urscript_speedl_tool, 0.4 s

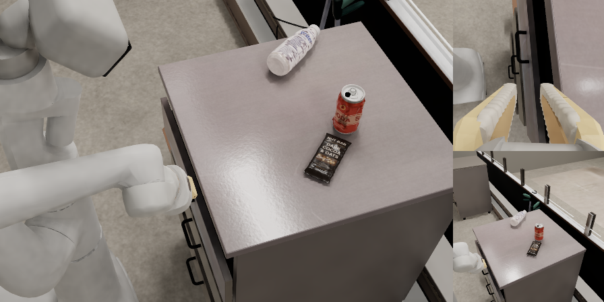R -102 1008 684, 10 85 52, 94 -24 22, 28. Camera 1018, 0 78 62, 100 0 0

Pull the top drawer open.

speedl(in_tool([0.007, -0.012, 0.049, -0.01, 0.05, -0.06]), a=5)
rq_move(213)
